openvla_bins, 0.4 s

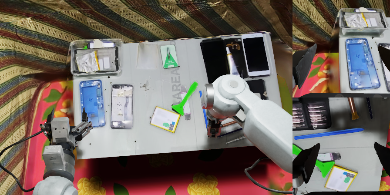R 195 67 1177, 0 25 97, 0 97 -25, 78. L -227 34 1111, -5 -68 73, 100 -5 2, 86. Camera 1209, 0 -30 -95

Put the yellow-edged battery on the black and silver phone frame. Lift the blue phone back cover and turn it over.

47 121 137 127 98 193 228 153 113 188 101 127 116 237
